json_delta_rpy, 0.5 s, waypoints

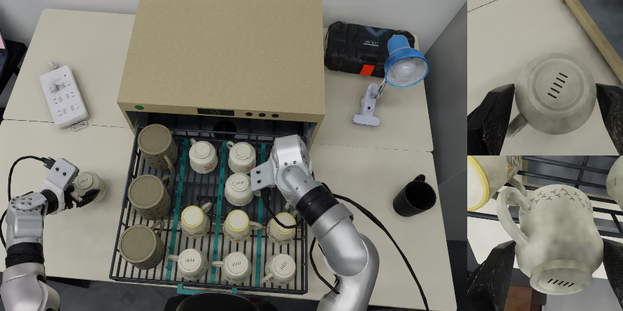R 351 -144 184, -1 -27 -96, 98 17 -6, 66. L 352 354 90, 62 -33 -72, -48 -88 -1, 64. Camera 78 -20 958, 40 3 -92, 7 -100 0

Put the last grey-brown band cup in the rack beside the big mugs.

{"right": {"position": {"x": 5.4, "y": 24.8, "z": 5.9}, "rotation": {"roll": 0.5, "pitch": -1.6, "yaw": -0.5}, "grip": 0.58}, "left": {"position": {"x": 0.2, "y": 0.0, "z": 0.3}, "grip": 0.57}}
